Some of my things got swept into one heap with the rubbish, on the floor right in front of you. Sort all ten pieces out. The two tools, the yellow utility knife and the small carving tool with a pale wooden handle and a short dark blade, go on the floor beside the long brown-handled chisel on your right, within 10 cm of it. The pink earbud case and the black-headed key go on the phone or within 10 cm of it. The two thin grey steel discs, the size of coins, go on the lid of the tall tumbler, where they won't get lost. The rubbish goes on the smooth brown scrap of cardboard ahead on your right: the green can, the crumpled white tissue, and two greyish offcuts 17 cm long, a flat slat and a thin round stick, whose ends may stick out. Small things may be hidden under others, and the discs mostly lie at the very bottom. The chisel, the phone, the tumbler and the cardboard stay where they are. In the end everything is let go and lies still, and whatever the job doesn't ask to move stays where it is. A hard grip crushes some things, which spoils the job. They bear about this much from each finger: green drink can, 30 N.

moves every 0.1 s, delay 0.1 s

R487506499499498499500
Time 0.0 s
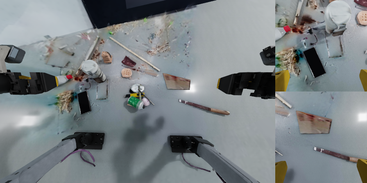C573 R586567280501588548600501498093 L410564283501587549600501496093

R473513497498497498500
R473513497499497498500
R473509496500497496500
R474506496501496494500
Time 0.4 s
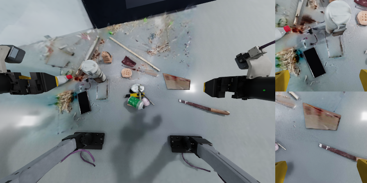C573 R577573279497591542600500506093 L410564283501587549600501496093

R470508496499494493500
R468512495497493493492
R470513496497493493492
R473515497496493493500
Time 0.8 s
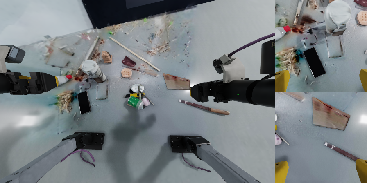C573 R565576277497592539598495518088 L410564283501587549600501496093

R471517498495492493500
R470519499494492492500
R471519499494492493500
R470520498494492493500
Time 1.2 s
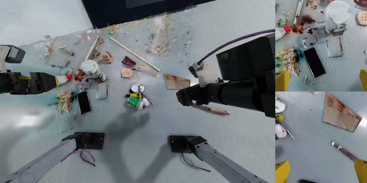C573 R553581276497594533594491533086 L410564283501587549600501496093

R470520498494491493500
R470518498495491494500
R469519498495490494500
R467518498495490494500
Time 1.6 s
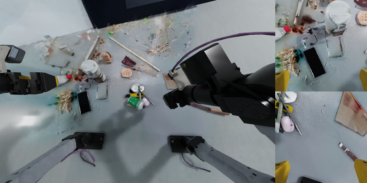C573 R541588274499597524587489548086 L410564283501587549600501496093

R469516498495490495500
R467515500496489495500
R465512501496488497500
R464509501497488498500
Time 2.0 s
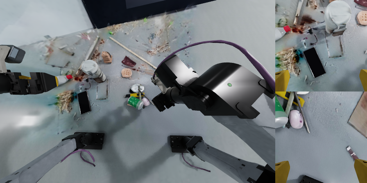C573 R531595273502599517581489558086 L410564283501587549600501496093

R462511499496487498500
R461512497494485499500
R462512497494485499500
R462514496493484500500
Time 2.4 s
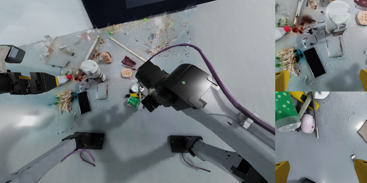C573 R520600273503599513572489569086 L410564283501587549600501496093

R460515494493484500500
R462514494493484500500
R461517493492484500500
R463518493492485500500
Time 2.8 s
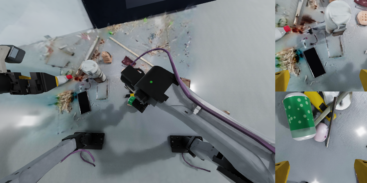C573 R508606272502600508561493579086 L410564283501587549600501496093

R467518493493487500500
R474514493494489500500
R482514494495492501500
R488514495496495501500
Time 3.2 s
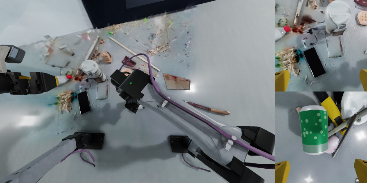C573 R499612271502600503551497586086 L410564283501587549600501496093

R491515496497496501500
R494517495497497500500
R496519493496497499500
R497519492496497498500
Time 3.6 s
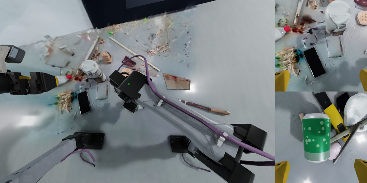C573 R496614272499600503550498587086 L410564283501587549600501496093

R497518492496497498500
R497517492496497498500
R497517492496497498500
R498514493496498498500
